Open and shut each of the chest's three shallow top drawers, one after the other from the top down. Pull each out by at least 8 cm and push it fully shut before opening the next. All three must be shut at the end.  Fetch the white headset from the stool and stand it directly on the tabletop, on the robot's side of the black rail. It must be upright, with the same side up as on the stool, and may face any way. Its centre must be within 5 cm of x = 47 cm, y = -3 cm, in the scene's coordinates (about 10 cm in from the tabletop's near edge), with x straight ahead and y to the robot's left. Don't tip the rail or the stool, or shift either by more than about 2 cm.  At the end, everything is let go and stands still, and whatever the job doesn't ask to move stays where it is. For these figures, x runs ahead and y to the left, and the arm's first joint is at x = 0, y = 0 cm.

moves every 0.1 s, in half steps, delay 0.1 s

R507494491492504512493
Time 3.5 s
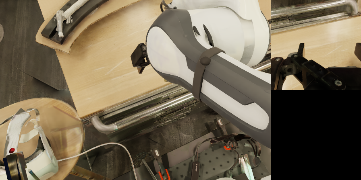C572 R513665316477597490406475477087e578560221

R513490479482506525493
R518486471475508537487
R522482464473508542493
R521480463471510545487
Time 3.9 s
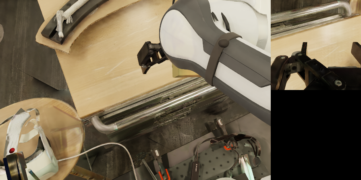C572 R515665314467593484408464484075e580560221

R516478461471510545493
R514480461471510545487
R513480464471510543493
R513482468469510544487
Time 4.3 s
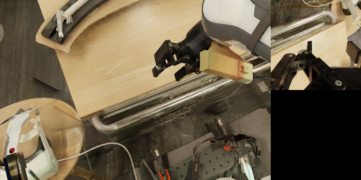C572 R518663310447581473417444496061e583560222

R513486475468512542492
R515490480465512541487
R515494485465512539493
R517496488464514537487
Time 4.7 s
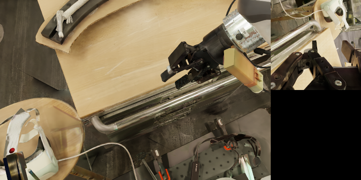C572 R521661306431563465430430512045e585560226

R518498492463514536492
R520498496461514532487
R522500499460514533493
R523502503458514529487
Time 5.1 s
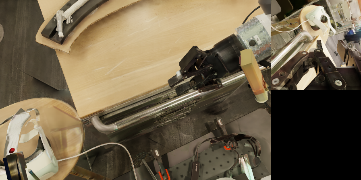C572 R523661302419543460444423531030e584559234

R527506506457514527492
R527510508456514523492
R527512508454514524500
R529516507452512521500
